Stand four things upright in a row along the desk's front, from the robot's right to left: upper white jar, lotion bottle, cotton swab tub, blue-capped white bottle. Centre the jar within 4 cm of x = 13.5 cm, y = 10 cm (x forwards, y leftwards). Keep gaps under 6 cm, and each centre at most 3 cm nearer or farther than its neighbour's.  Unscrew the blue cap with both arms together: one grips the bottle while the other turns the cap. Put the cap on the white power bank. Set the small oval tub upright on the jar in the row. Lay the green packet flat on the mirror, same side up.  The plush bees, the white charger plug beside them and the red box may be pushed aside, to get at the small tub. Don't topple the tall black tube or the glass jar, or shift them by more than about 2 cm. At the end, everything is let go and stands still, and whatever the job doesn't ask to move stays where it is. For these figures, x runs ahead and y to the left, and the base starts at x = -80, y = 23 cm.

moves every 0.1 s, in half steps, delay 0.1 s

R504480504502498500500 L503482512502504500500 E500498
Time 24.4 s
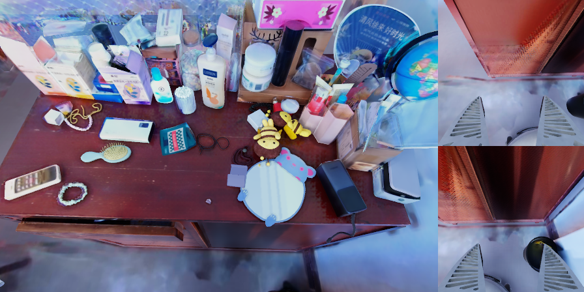C561 R518715185505585552600498495119e499612066 L403715191503585553600499496119e383612072 E500527

R506462510504496502500 L505464524504508500500
R515430513508492502500 L508430548506516500494
R521406517510490502500 L511408562508520500494
R525388521512488501494 L509386572510522500491
R525380525514488503494 L511376572510524498495
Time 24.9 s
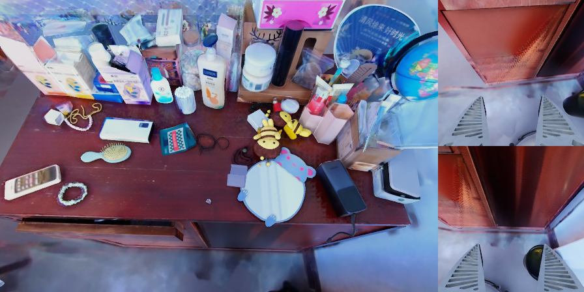C561 R521695190499581559600499502116e506612063 L406698202511582555599498483110e376610078 E500527

R527376525514486503494 L509370568510524500492
R525376525514486501500 L509368564510524500494
R525376527514486501495 L510376552508520500492
R523376527514486503500 L506384542508518502500
R525374529514486501495 L507414528506514500500
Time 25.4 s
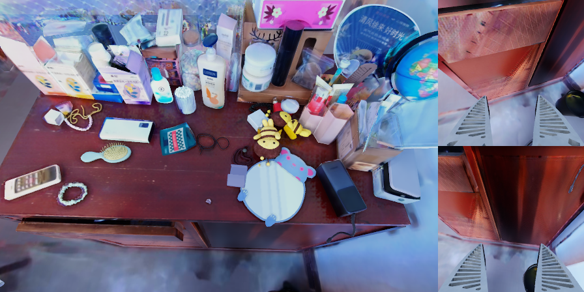C561 R527664197489572568599502514106e520611063 L409668215523578558594499465096e364605091 E500527

R523372531514486501500 L503438520504510500500
R521370531514486503495 L503452512502506500500
R523370531516486503500 L495450512502504502500
R523370531516486501495 L487446515502504504500e428438535
R521370531514486501500 L485440515504506506500e440440535
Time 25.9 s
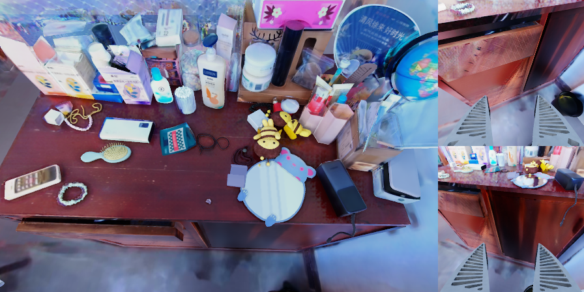C561 R533636203480564574597502525098e533608070 L412656217529577557591497458096e353597098 E500527

R522368533514486501495e574464547 L487438515504506506500
R526368533516486501500e574458545 L497434514504508502500
R532372533516488501495 L497428512504508502500
R526370533516486501500 L496426506504508502500
R521382529514488501500 L496422504504508502500
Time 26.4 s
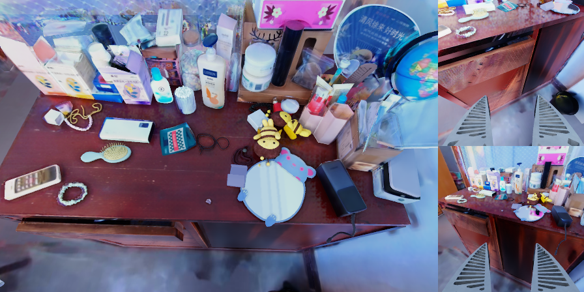C561 R538601211467552579593501538089e550598081 L412639218533576557588498452096e341582106 E500527

R521392525512490501500 L498418502504508502500
R515422519508492502500e541458522 L496414500504506504500
R513444513506496500500e532466509 L496416496504506504500
R512474507 L496414494504506502500
R506488504 L497412488504506502500e470426507
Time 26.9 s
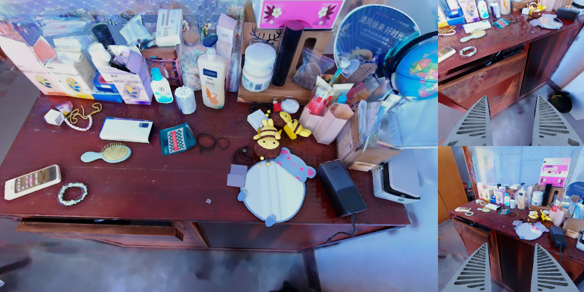C561 R542585215463547580590499543089e559590087 L414619216537575555584498446096e334567110 E500527

R502494502 L495414488504504502500e472422503
R500494500 L496420490504504502500
R500496500e511490487 L496442494
Re515488483 L496464496e484440493
R506504500 L498484498e488454493
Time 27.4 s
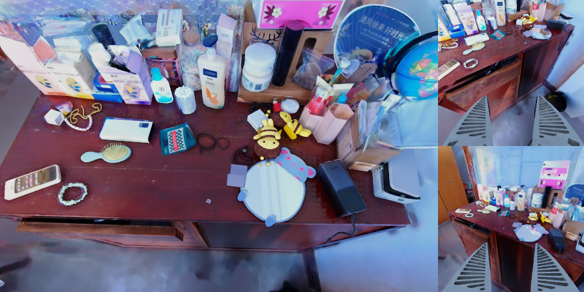C561 R542584216463547580590499543089e560589087 L415604213538574555582499443096e329554111 E500527

L494488502
hold
L504498498
L506498498
L506498498
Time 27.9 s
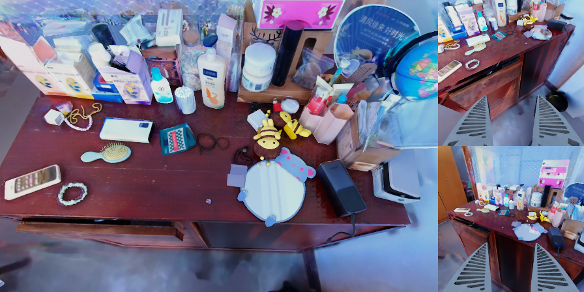C561 R542584216463547580590499543089e561588086 L414603213538574556583500444096e328549110 E500527

hold
hold
hold
B505500499
B510499498
B515499498
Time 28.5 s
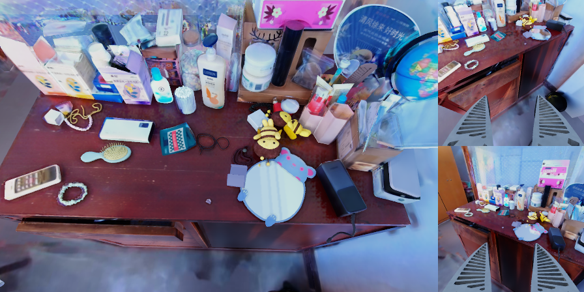C561 R542584216463547580590499543089e561588087 L414603213538574556583500444096e328549111 E500527

B519498498
B521498498
B522497498
B522497498
B522497498
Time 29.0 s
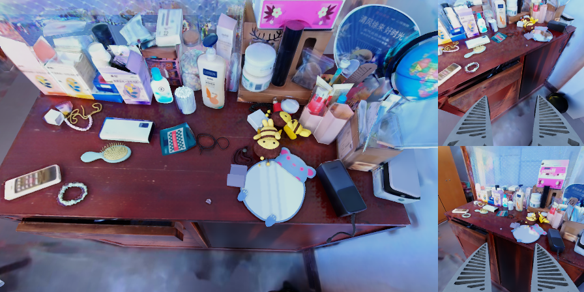C561 R543584221463547580591499542089e562588091 L415603219538574556582500443096e329549117 E500527

B522496498
B522496498
B522496498
B522496498
B522496498
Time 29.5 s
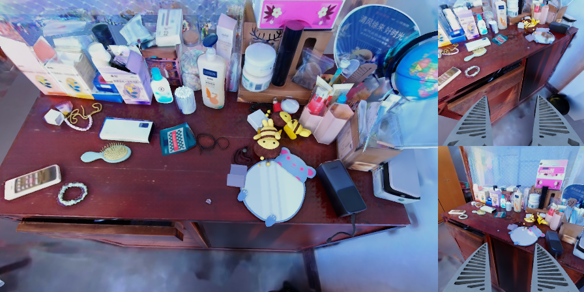C561 R544584227463547580591499542089e562588097 L417603225538574555582500443096e330549124 E500527

B522496498
B522497498
B522497498
B522497498
B522496498
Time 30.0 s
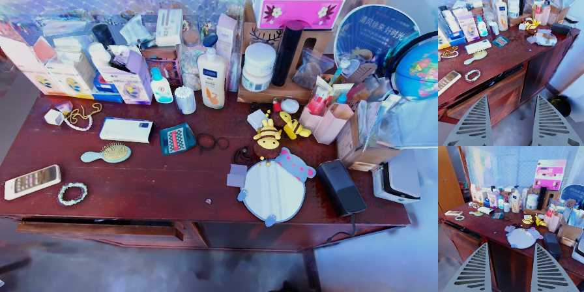C561 R546584232464547581591499542089e563588102 L418603231539574555582500442096e331549130 E500527

B522496498
B522496498
B522496498
B522496498
B522496498
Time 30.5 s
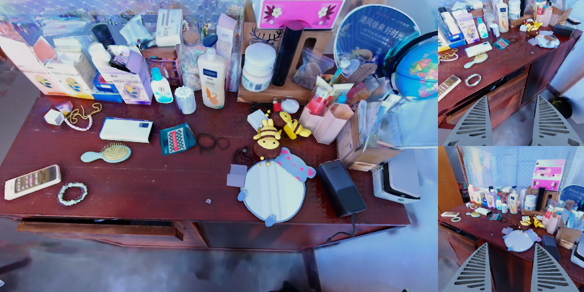C561 R548584239464547581591499541089e565588109 L420603238539574555581500442096e332549137 E500527

B522496498
B522497498
B522497498
B522497498
B522496498
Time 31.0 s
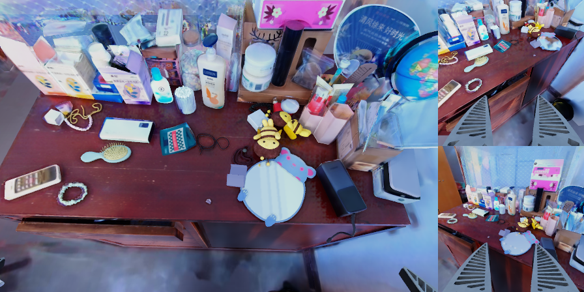C561 R549584244465547581591499541089e566588114 L421603245539574555581500442096e333549144 E500527

B522496498
B522496497
B522496497
B522496498
B522496498
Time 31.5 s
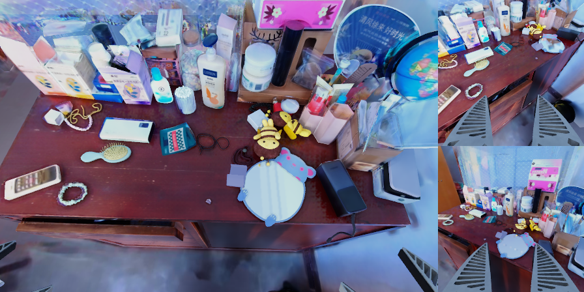C561 R551584250465547581592499540089e567588120 L423603251539574555581500441096e334549150 E500527

B522496498
B522497498
B522497498
B522497498
B522496498
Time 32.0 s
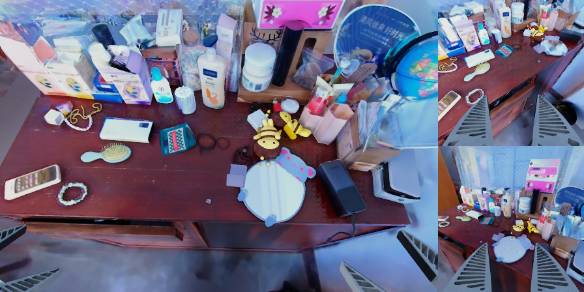C561 R553584256465547581592499540089e568588126 L425603258540574554581500441096e336549158 E500527

B522496498
B522496498
B522496498
B522496498
B522496498
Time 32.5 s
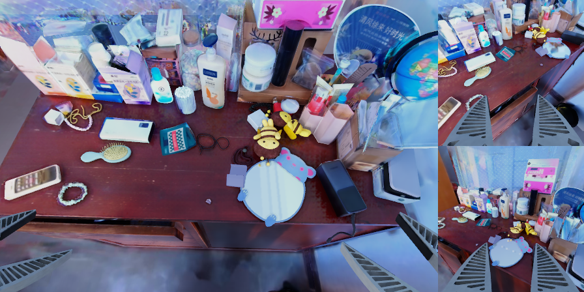C561 R554584261466547581592499539089e569588131 L427603263540574554580500441096e337549164 E500527

B522497498
B522497498
B522497498
B522496498
B522496498
